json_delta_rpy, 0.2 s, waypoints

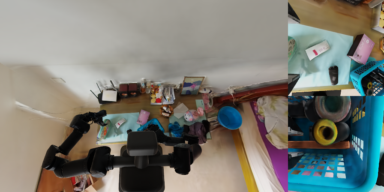R 255 -92 85, 21 5 -98, 82 53 20, 32. L 324 312 240, 8 -49 -87, -99 -17 0, 90. Camera 56 -3 1396, 39 -2 -92, -3 -100 1

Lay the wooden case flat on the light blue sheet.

{"right": {"position": {"x": 3.9, "y": 2.6, "z": 2.9}, "rotation": {"roll": 0.1, "pitch": -0.5, "yaw": 0.2}}, "left": {"position": {"x": 0.3, "y": -0.2, "z": -0.2}}}
